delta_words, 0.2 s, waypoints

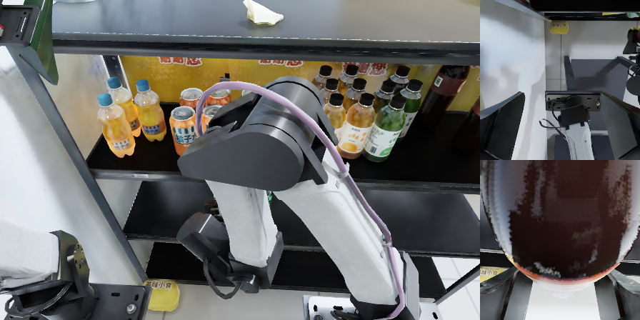R -3 557 372, 7 32 95, 99 -10 -4, 61. L -291 182 346, 2 89 46, 100 0 -5, 87. Camera 790, 0 71 71, 100 0 0

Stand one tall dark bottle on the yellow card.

R left 16 down 10 away 8 tipaway 4 cw 5 tipleft 3 close 42 L right 0
